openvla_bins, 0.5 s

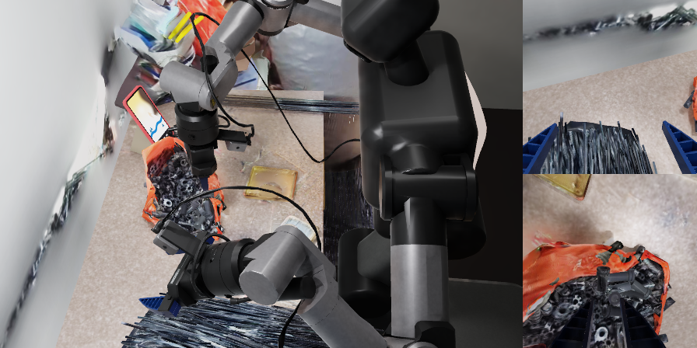R -136 22 1342, 2 68 74, 25 71 -66, 25. L -183 186 1044, -75 18 63, 34 -71 61, 102. Camera 1133, -1 -67 -74

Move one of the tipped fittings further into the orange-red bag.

129 135 139 129 133 135 65 128 128 128 128 128 128 255
